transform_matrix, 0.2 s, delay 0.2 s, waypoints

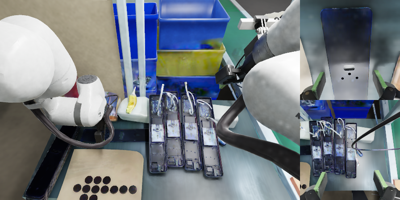R 351 -239 413, 50 -1 -86, 0 -100 1, 86. L 466 218 6, 1 -1 -100, 100 -2 1, 86. Camera -51 4 757, 71 0 -71, 0 -100 0
right matrix: 0.865 0.004 0.502 0.351 0.011 -1.000 -0.010 -0.239 0.502 0.015 -0.865 0.413; gripper: 0.086
left matrix: 0.021 1.000 0.007 0.466 1.000 -0.021 -0.008 0.218 -0.008 0.007 -1.000 0.006; gripper: 0.086

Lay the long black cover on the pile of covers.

left matrix: 0.015 1.000 -0.002 0.468 1.000 -0.015 -0.006 0.219 -0.006 -0.002 -1.000 0.009
